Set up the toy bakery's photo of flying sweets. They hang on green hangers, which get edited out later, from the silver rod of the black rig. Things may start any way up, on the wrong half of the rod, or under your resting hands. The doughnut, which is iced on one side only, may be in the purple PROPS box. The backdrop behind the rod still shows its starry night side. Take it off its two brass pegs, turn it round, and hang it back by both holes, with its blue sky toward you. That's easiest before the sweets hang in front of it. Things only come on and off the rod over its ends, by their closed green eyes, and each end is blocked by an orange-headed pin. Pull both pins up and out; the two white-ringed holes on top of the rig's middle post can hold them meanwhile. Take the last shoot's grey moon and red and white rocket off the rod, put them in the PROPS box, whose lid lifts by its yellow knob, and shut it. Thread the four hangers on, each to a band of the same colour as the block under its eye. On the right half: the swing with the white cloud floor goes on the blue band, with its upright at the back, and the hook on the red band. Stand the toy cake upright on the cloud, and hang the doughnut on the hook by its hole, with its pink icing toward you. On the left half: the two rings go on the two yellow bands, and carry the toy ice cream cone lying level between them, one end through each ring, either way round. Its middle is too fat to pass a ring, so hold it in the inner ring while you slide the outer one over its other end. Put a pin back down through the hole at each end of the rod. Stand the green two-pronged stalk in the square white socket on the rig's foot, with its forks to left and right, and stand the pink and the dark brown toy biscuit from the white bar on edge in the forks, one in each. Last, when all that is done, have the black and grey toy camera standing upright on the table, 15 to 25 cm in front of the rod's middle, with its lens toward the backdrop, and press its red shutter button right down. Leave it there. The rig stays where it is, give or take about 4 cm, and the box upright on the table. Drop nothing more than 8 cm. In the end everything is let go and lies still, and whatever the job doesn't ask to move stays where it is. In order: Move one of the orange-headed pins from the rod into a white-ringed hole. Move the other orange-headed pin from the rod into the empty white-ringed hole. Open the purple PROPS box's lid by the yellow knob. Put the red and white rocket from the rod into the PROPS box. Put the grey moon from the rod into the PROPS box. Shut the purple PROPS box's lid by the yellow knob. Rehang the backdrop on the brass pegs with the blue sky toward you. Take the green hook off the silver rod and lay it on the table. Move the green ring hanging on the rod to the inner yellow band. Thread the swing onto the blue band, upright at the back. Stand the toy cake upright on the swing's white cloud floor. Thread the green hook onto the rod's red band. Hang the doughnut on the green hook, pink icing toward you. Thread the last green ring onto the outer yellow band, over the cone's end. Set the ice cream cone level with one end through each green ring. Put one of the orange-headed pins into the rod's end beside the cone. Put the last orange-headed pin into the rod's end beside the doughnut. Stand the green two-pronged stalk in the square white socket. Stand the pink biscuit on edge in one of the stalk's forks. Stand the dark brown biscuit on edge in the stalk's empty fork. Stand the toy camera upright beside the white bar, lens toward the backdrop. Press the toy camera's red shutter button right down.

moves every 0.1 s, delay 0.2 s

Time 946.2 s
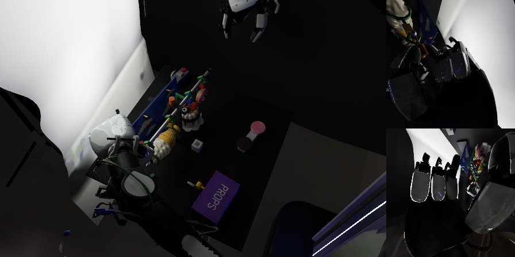C558 R536661425489582444598501481058 L468664333543576549432491573013

hold
hold
L501503501
L501507501
R489497490498495499500 L500506501500500499514
R478495481496490498500 L500503501499500499505
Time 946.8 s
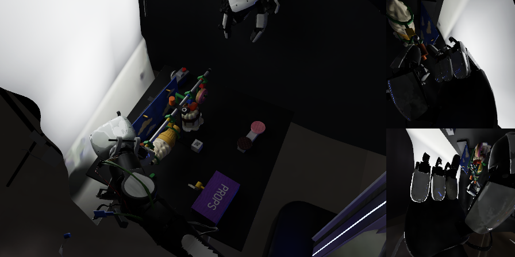C558 R536661425489582444598501481058 L468666333543577548433491573013

R469493473495487498500
R467492471495487498495 L500491499500501501516
R468493472495487498495 L500483497500501501516
R469493473496488498500 L499479496501500501512
R469494472495488498490 L497479493501500501508
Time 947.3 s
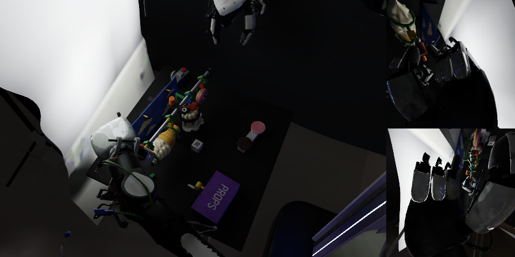C558 R525658417499579438600498497058 L468666333543577547432493573018

R469495471495488499490 L498479491500500501506
R470495471495488499493 L497480490500500501505
R470496471496488499489 L497488479499499502505
R470496470495488500490 L498496469499497501505
R471496470495489500493 L498500462498496500500
